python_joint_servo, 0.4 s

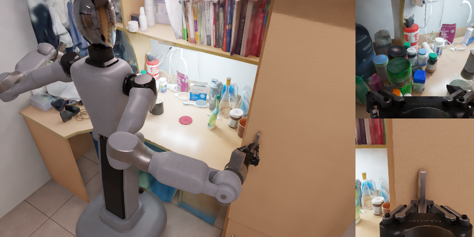R joints -152 66 112 80 76 4 -72, 47 -717 385, 98 -7 -17, -7 -100 0, 13. L joints 142 -53 -112 -121 -52 35 51, 300 463 299, 75 -30 -59, -36 -93 1, 102. Camera -751 -832 1103, 67 40 -62, 51 -86 0
right.servo_j([-2.645, 1.148, 1.962, 1.396, 1.330, 0.072, -1.258])
right.gripper.move(0.013)
left.servo_j([2.481, -0.917, -1.959, -2.118, -0.911, 0.612, 0.891])
left.gripper.move(0.102)

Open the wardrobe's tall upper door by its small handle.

right.servo_j([-2.645, 1.184, 1.973, 1.338, 1.334, 0.076, -1.308])
right.gripper.move(0.000)
